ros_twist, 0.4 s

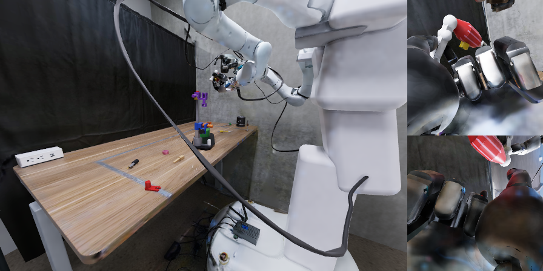R 437 -50 462, 18 85 -50, -88 -8 -46, 45, tips -26 -134 246, -25 -191 246, -5 -143 145, 21 -137 143, 37 -147 131. L 444 17 400, 76 -23 60, 25 -76 -60, 8, tips -38 157 226, -39 177 225, -20 155 132, 0 156 130, 15 166 116. Camera 20 779 294, 52 -82 -26, -84 -54 0

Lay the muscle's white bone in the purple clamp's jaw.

right_twist: {linear: {x: 0.000, y: 0.000, z: 0.000}, angular: {x: 0.00, y: 0.00, z: 0.00}}
right_gripper: {position: 0.048}
right_thumb: {thumb_x: 0.000, thumb_y: 0.000, thumb_z: 0.000}
right_index: {index_x: 0.000, index_y: 0.000, index_z: 0.000}
right_middle: {middle_x: 0.000, middle_y: 0.000, middle_z: 0.000}
right_ring: {ring_x: 0.000, ring_y: 0.000, ring_z: 0.000}
right_little: {little_x: 0.000, little_y: 0.000, little_z: 0.000}
left_twist: {linear: {x: 0.004, y: 0.026, z: 0.042}, angular: {x: 0.06, y: -0.20, z: -0.03}}
left_gripper: {position: 0.000}
left_thumb: {thumb_x: 0.000, thumb_y: 0.000, thumb_z: 0.000}
left_index: {index_x: 0.000, index_y: 0.000, index_z: 0.000}
left_middle: {middle_x: 0.000, middle_y: 0.000, middle_z: 0.000}
left_ring: {ring_x: 0.000, ring_y: 0.000, ring_z: 0.000}
left_little: {little_x: 0.000, little_y: 0.000, little_z: 0.000}
